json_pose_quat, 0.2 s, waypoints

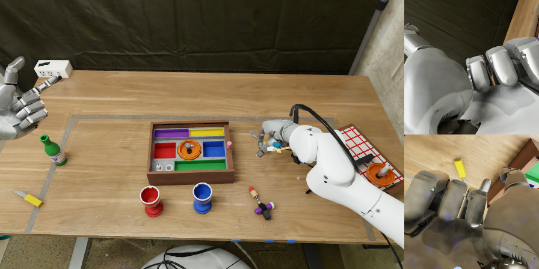R 518 -192 139, -12 14 -98, -94 31 16, 21, tips -61 -149 226, -58 -178 226, -31 -147 129, -10 -149 125, 9 -156 118. L 525 339 442, 53 -75 40, 45 -15 -88, 95, tips -64 112 217, -67 226 217, -20 150 122, 1 151 118, 20 157 110. Camera 26 -13 889, 59 0 -80, -1 -100 0
{"right": {"position": [0.518, -0.192, 0.139], "rotation": [0.007, 0.581, -0.809, -0.094], "gripper": 0.021, "thumb": [-0.061, -0.149, 0.226], "index": [-0.058, -0.178, 0.226], "middle": [-0.031, -0.147, 0.129], "ring": [-0.010, -0.149, 0.125], "little": [0.009, -0.156, 0.118]}, "left": {"position": [0.525, 0.339, 0.442], "rotation": [0.363, -0.091, 0.542, -0.753], "gripper": 0.095, "thumb": [-0.064, 0.112, 0.217], "index": [-0.067, 0.226, 0.217], "middle": [-0.020, 0.150, 0.122], "ring": [0.001, 0.151, 0.118], "little": [0.020, 0.157, 0.110]}}

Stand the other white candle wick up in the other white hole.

{"right": {"position": [0.510, -0.246, 0.147], "rotation": [-0.007, 0.545, -0.830, -0.115], "gripper": 0.024}, "left": {"rotation": [0.363, -0.090, 0.542, -0.752]}}
